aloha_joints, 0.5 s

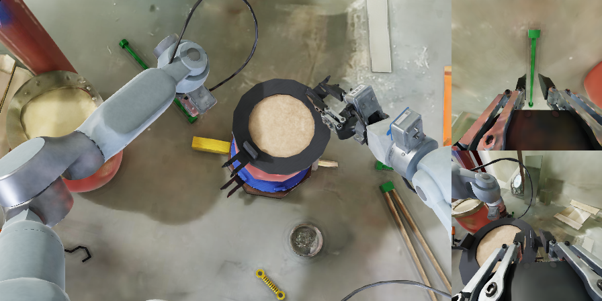R joints -48 38 -12 106 41 -20 -15, 490 -68 330, 54 68 -51, 79 -62 1, 32. L joints 25 -67 29 -56 60 -4 67, 530 241 59, 15 19 -97, -79 61 0, 25. Camera 133 39 1247, 23 4 -97, 18 -98 0
[0.432, -1.172, 0.499, -0.972, 1.055, -0.063, 1.163, 0.25, -0.833, 0.670, -0.202, 1.843, 0.707, -0.350, -0.264, 0.31]

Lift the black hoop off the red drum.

[0.439, -1.148, 0.432, -1.011, 0.952, -0.052, 1.224, 0.17, -0.837, 0.688, -0.218, 1.810, 0.689, -0.321, -0.265, 0.32]
